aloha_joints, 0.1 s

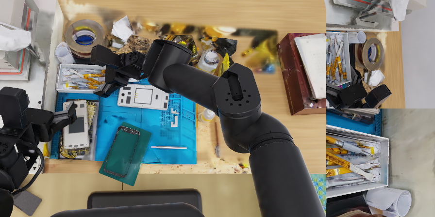R joints 114 -177 -73 -45 -57 1 32, 483 146 16, 3 75 -66, 100 -4 0, 90. L joints 20 11 9 -161 24 80 5, 361 214 198, 81 -14 -56, -16 -99 2, 107. Camera 148 -24 852, 27 -5 -96, -2 -100 5
[0.354, 0.198, 0.163, -2.807, 0.423, 1.390, 0.090, 1.00, 1.985, -3.088, -1.272, -0.787, -0.994, 0.018, 0.555, 0.84]

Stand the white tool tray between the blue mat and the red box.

[0.354, 0.198, 0.163, -2.807, 0.423, 1.390, 0.090, 1.00, 1.978, -3.075, -1.274, -0.815, -0.996, 0.028, 0.546, 0.45]
